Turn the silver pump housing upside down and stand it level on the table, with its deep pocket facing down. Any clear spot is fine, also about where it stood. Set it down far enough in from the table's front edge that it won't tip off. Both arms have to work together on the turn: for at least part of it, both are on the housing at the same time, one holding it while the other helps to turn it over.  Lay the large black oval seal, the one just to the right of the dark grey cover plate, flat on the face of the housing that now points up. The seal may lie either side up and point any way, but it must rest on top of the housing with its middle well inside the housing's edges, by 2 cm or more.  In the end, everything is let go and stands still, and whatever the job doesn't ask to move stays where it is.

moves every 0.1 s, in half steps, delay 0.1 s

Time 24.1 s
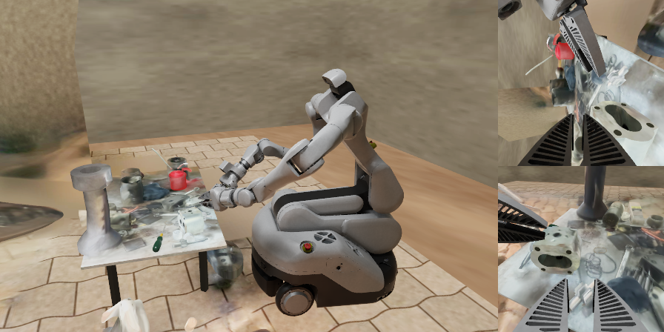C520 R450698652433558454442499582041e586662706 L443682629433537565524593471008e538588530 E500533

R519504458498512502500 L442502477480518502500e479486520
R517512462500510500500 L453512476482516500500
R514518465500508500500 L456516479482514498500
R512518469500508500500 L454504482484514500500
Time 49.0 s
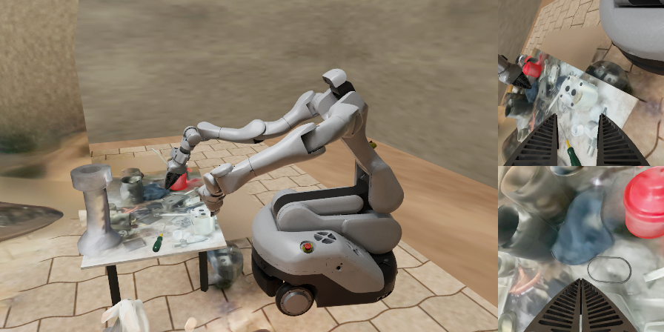C520 R389699703453588511577534554001e510611678 L458671590478567571558568455065e542573527 E500533

R521520525522482501514
R522522533526478501500
R528528538526476501500
R529530542528474501500
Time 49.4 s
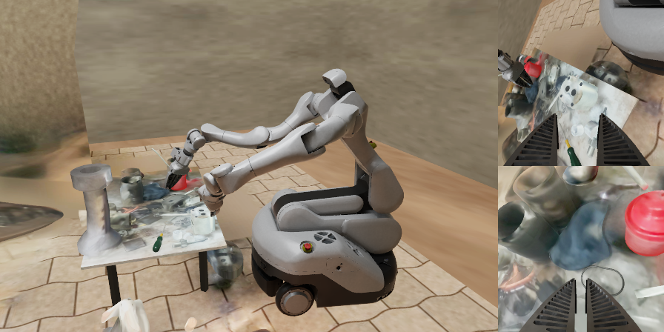C520 R391701707449584517567527569015e515619676 L458671590478567571558568455065e542573527 E500533

R531530546528474501500
R533530546528476499500
R532530548528476499500
R530528548528476501500
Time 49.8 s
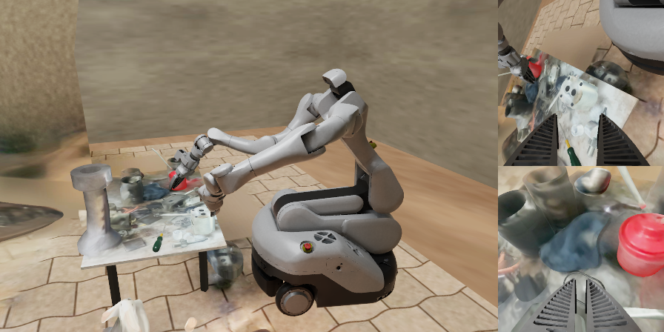C520 R394704715443579523552513584015e522632679 L458671590478567571558568455065e542573527 E500533

R525536541522484501500
R518542530514490500500
R510532519510494501500
R508526517508496499500
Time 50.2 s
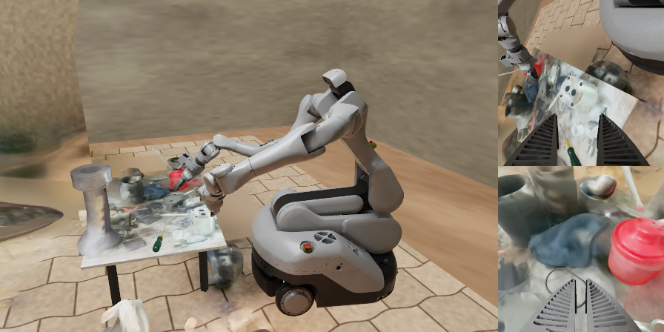C520 R398710720439575526542503591015e529640684 L458671590478567571558568455065e542573527 E500533

R505520511506496499500
R501514508
R501514506
R502514502
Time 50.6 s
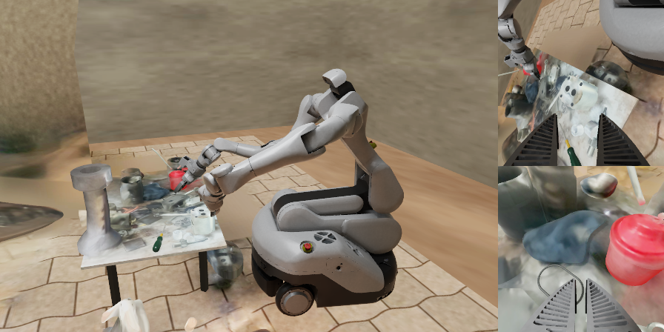C520 R398713722439575527540500591015e530642685 L458671590478567571558568455065e542573527 E500533

R502514502
R502514502
R500514502
R500510502
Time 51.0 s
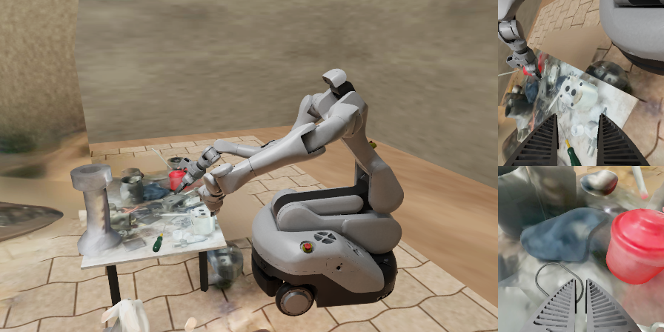C520 R398715722439575527540500591015e530642685 L458671590478567571558568455065e542573527 E500533

hold
hold
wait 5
R502502500500500500494
R502502500500500500494
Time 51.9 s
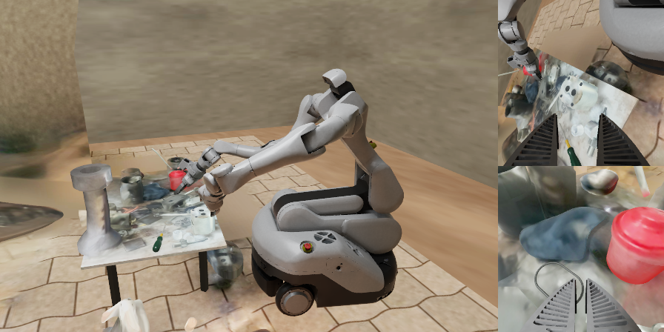C520 R398716722439574527540500591014e530642686 L458671590478567571558568455065e542573527 E500533

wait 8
R502502502
hold
hold
hold
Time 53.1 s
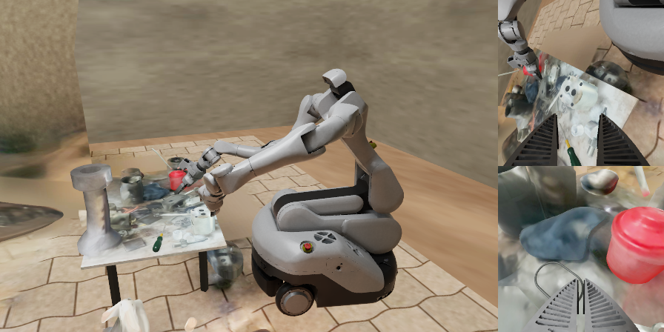C520 R398716722439574527540500591008e531642686 L458671590478567571558568455065e542573527 E500533

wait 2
R500504500
R500504502
R502504500
R500500500
R500500500
R500494500
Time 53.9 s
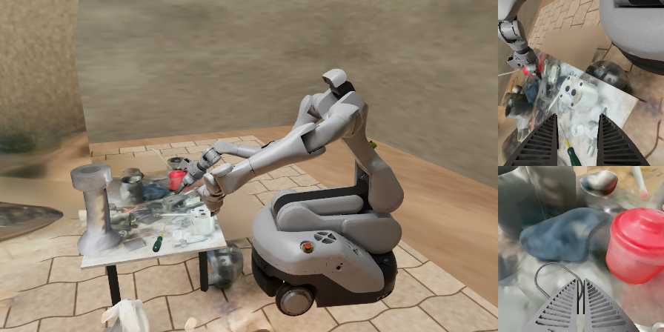C520 R398716722439574527540500591008e531643686 L458671590478567571558568455065e542573527 E500533

R500490500
R500480500
R498484498
R498492496
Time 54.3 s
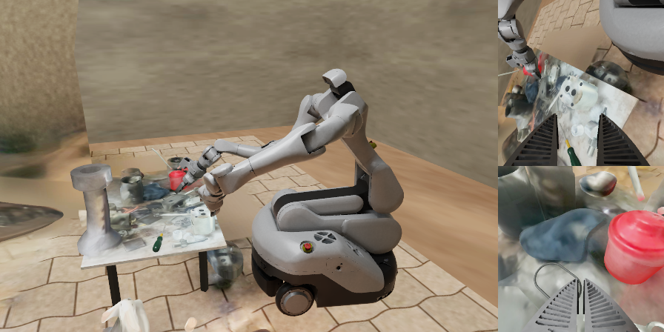C520 R399714723439574527540499591008e531643685 L458671590478567571558568455065e542573527 E500533

R498498496
R498498496
R498498496
R498498498
R496500498
R496502500
R496500500
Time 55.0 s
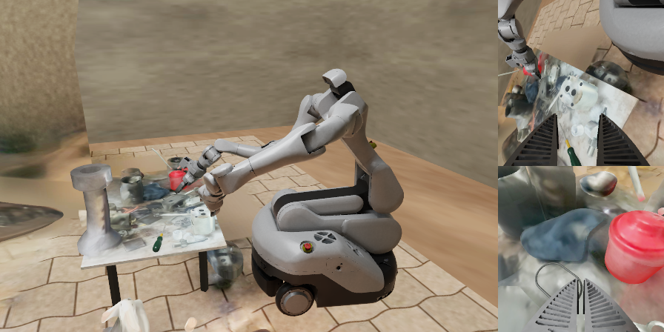C520 R399714722439575527540500591008e531643685 L458671590478567571558568455065e542573527 E500533

R494498499
R494498499
R496498500
R496496502
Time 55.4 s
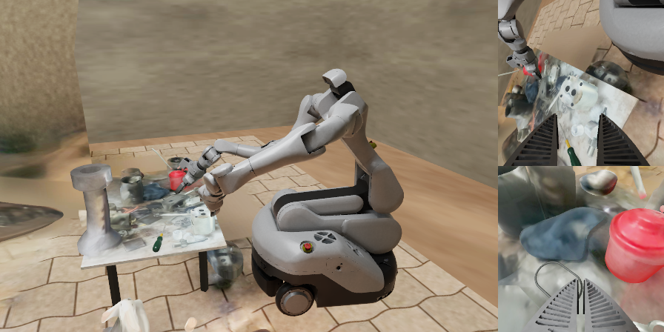C520 R399715722439575527541500591008e531642685 L458671590478567571558568455065e542573527 E500533

R496496502
R496498500
R496498500
R496498500
R496498500
R496496500
R496496500
R496496500
R498496500
R498496500
R498498498
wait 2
R498502500
R498504500
R498504498
R498504500
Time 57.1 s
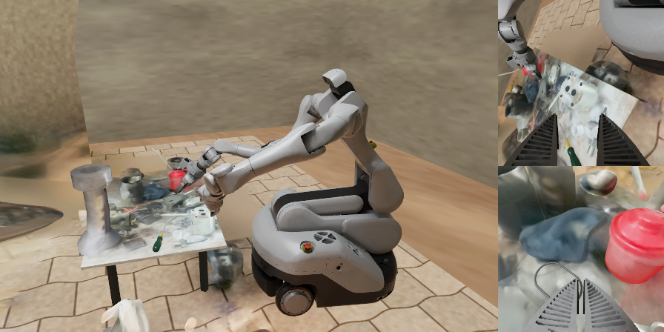C520 R398715722439575527541500591008e531642686 L458671590478567571558568455065e542573527 E500533

hold
R498502500
R498502500
hold
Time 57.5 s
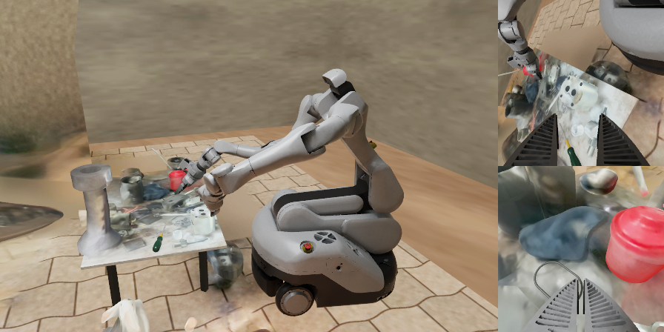C520 R398716722439575527541500591008e531642686 L458671590478567571558568455065e542573527 E500533

hold
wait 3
R500500500500500500495
R500500500500500500495
hold
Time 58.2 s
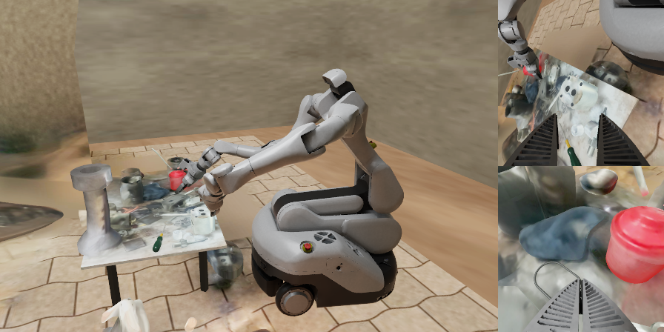C520 R398716722439574527541500591001e531642686 L458671590478567571558568455065e542573527 E500533

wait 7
R500498500
R498494498
R498488498
R500484500
R500490500
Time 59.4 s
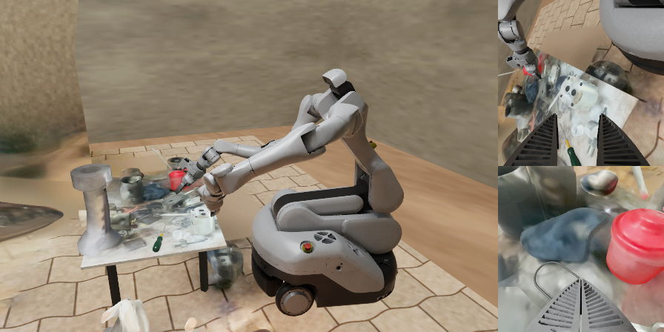C520 R398715722439574527540500591000e530642685 L458671590478567571558568455065e542573527 E500533

hold
hold
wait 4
R502480500
R502460500
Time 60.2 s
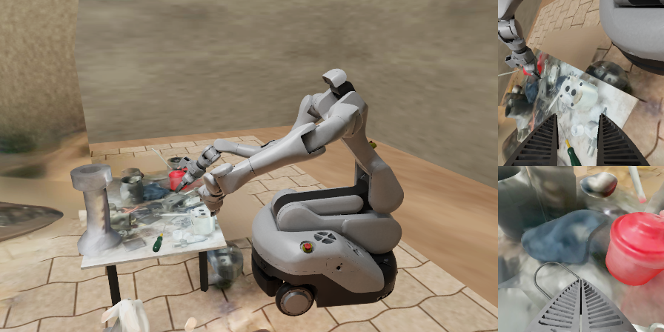C520 R398713722439574527541500591000e530642685 L458671590478567571558568455065e542573527 E500533

R505434493500498502500
R510418485500494502500
R520434466500486502500
R530456451502478502500
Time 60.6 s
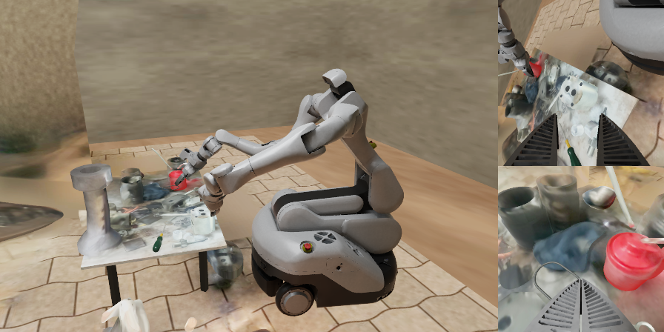C520 R399700720437574525538501593000e531642684 L458671590478567571558568455065e542573527 E500533

R532476448502478502500
R534480452502478502500
R537480444500476502500
R534482448500478502500
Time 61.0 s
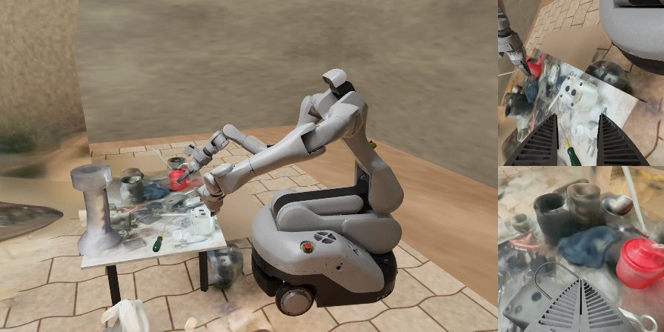C520 R405693709433572515523501597000e537647686 L458671590478567571558568455065e542573527 E500533

R535488446502478502500e531526546
R535490440502476500500e531524564
R534494466504480500500
R533496464504480502500
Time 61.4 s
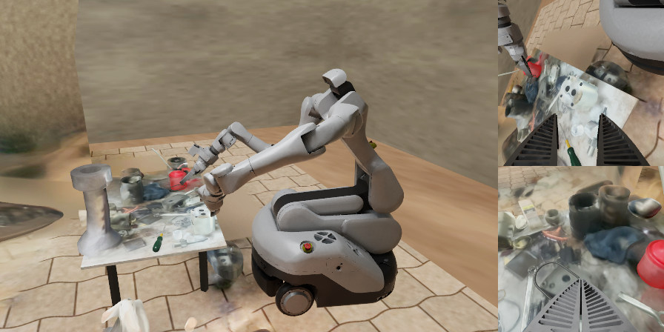C520 R411689696430572503507502600000e542652694 L458671590478567571558568455065e542573527 E500533

R537500444502476500500
R535502444500476500500e520508549
R534500454502478500500
R535500446502478500500
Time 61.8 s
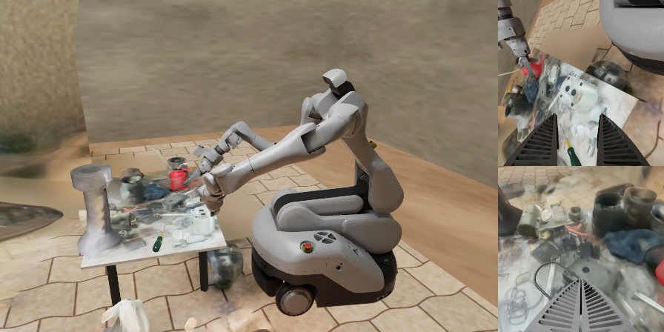C520 R418688685430571492490502600000e546654702 L458671590478567571558568455065e542573527 E500533

R533500444500478500500
R533502444500478498500e506496547
R535500440502476498500e502492549
R525496457502480500500
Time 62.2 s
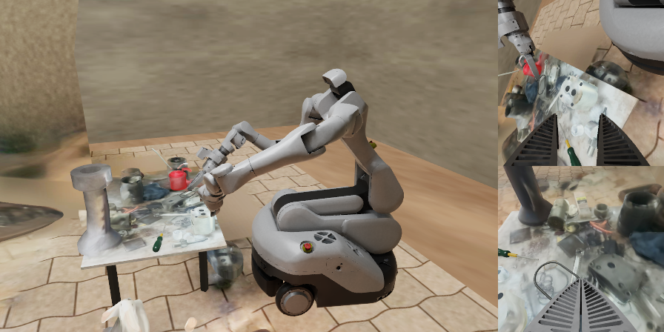C520 R425688671433572480474503597000e548654709 L458671590478567571558568455065e542573527 E500533

R527492447500478500500
R532494437500476498500
R531494441502478498500e487480541
R531494443502478498500e484476546
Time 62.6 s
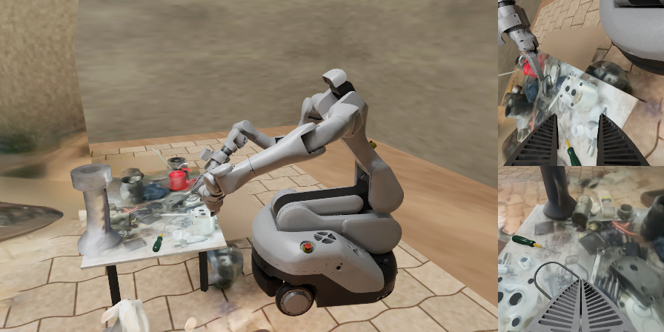C520 R432687659438573470459503591000e547652714 L458671590478567571558568455065e542573527 E500533

R522490454502480500500
R523492446500478500500
R522502450500480500500
R517508462502484500500e483474538
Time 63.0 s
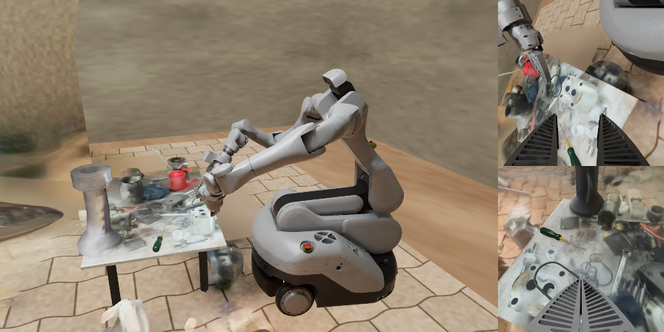C520 R438687648445574461445504584000e544648720 L458671590478567571558568455065e542573527 E500533

R514510467502486500500e483470540
R500504486502492502500
R501504488500494500500
R503512490e491480523
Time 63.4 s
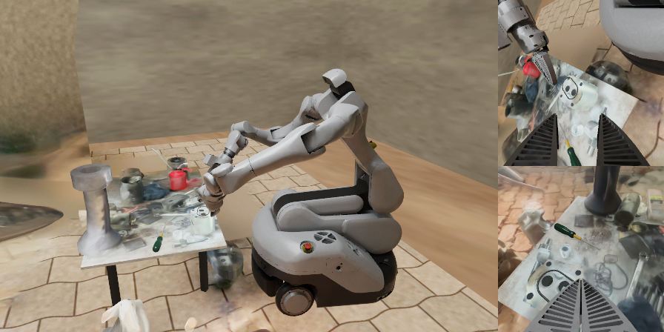C520 R442689641449574457438503578000e542644726 L458671590478567571558568455065e542573527 E500533

R498516496502498500500e493478527
R489508507
R494508503
R498512500500498500500
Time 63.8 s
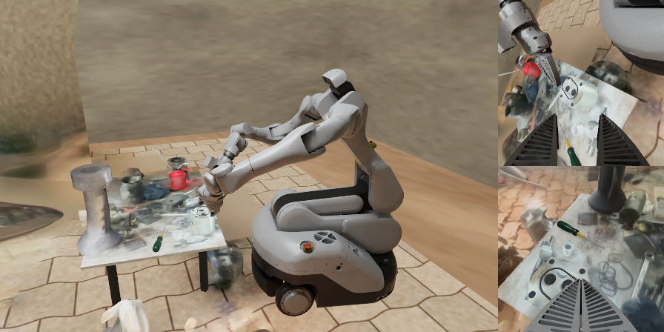C520 R442691640450575456437503577000e541642729 L458671590478567571558568455065e542573527 E500533

R500516498e500488518
R500514500e500488518
R494502503
R496502503
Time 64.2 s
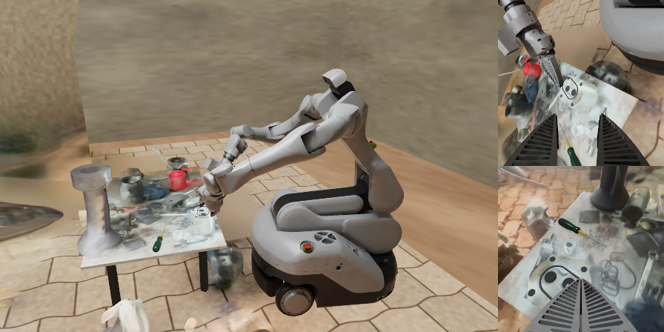C520 R443694639451575455436503577000e541640730 L458671590478567571558568455065e542573527 E500533

hold
hold
hold
hold
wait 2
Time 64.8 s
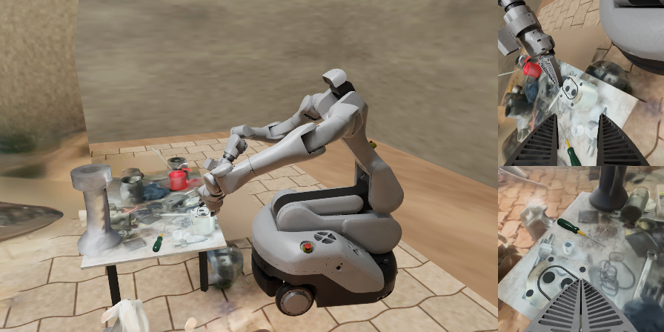C520 R442694639450575456436503577000e541640731 L458671590478567571558568455065e542573527 E500533

R500500500500500500520
R500500500500500500520
R500500500500500500514
hold
hold
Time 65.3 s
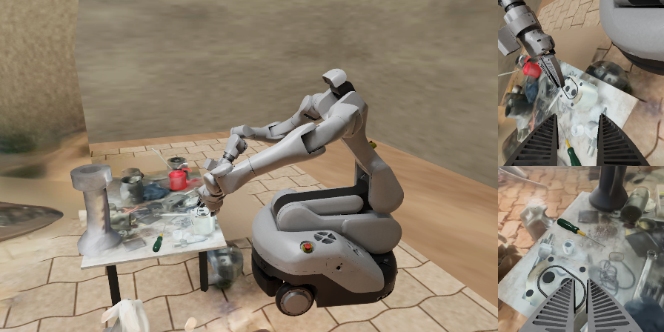C520 R442694639450575456436503577019e541640731 L458671590478567571558568455065e542573527 E500533

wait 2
R507478505
R515456512
R529438526
R542434537
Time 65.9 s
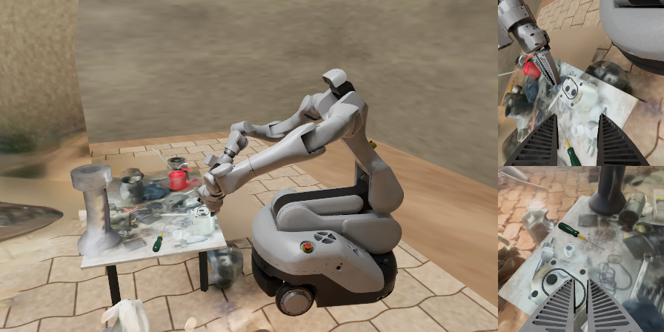C520 R444687641450574455436504577019e541638733 L458671590478567571558568455065e542573527 E500533

R545440542502498500540e511454560
R546446540502498500540e512444566
R517464530504502502530
R500486514502502502511
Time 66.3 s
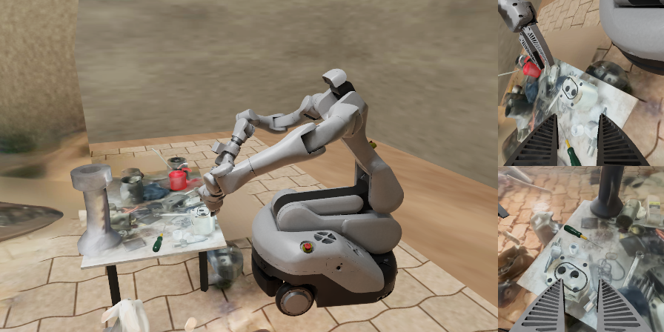C520 R452675647451574455436504576058e542632742 L458671590478567571558568454065e542573527 E500533

R502498500500500500506
hold
hold
hold
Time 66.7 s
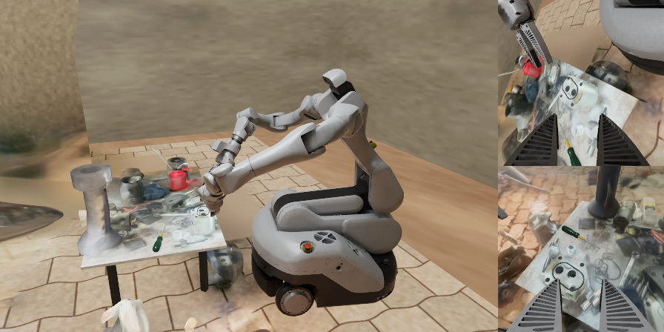C520 R452674648450574456436503577065e542630743 L458671590478567571558568454065e542573527 E500533

hold
hold
hold
hold
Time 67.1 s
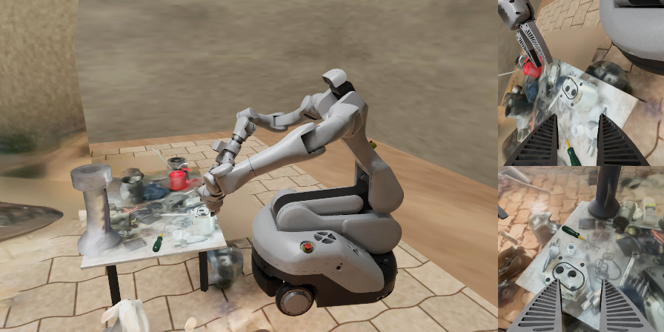C520 R452674648450574456436503577065e542630743 L458671590478567571558568454065e542573527 E500533

hold
hold
hold
hold
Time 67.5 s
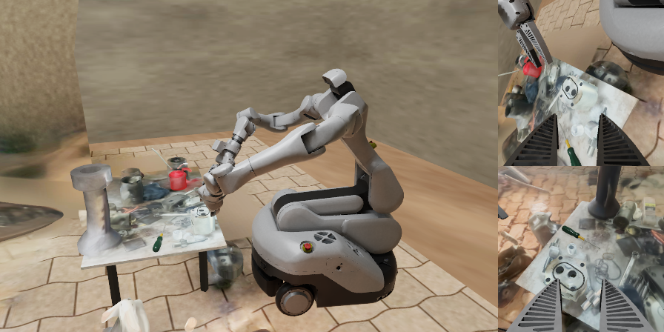C520 R452674648450574456436503577065e542630743 L458671590478567571558568454065e542573527 E500533

hold
hold
hold
hold
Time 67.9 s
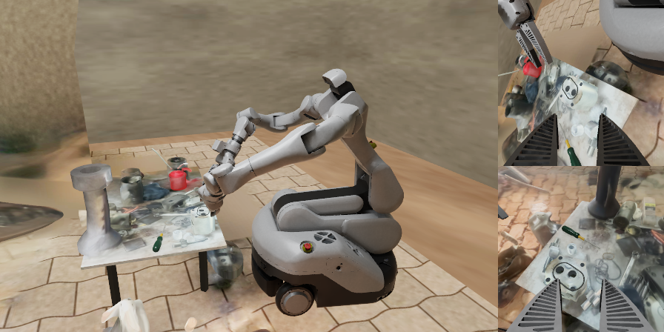C520 R452674648450574456436503577065e542630743 L458671590478567571558568454065e542573527 E500533

done
